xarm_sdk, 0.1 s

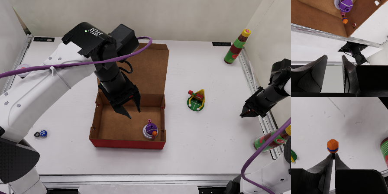R 298 -420 65, 13 -5 -99, -79 -61 -7, 5. L 237 23 218, -6 -27 -96, 53 -83 20, 30. Camera -1 5 702, 51 -4 -86, -2 -100 4
right.set_servo_cartesian([298.1, -419.9, 65.4, -175.8, -7.0, -53.0])
right.set_gripper_position(46)
left.set_servo_cartesian([236.6, 22.8, 217.6, 168.4, 11.0, 30.2])
left.set_gripper_position(292)

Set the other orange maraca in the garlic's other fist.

right.set_servo_cartesian([307.0, -401.4, 77.3, -169.9, -13.3, -41.7])
right.set_gripper_position(0)
left.set_servo_cartesian([236.6, 22.8, 217.7, 168.3, 11.0, 30.2])
left.set_gripper_position(294)
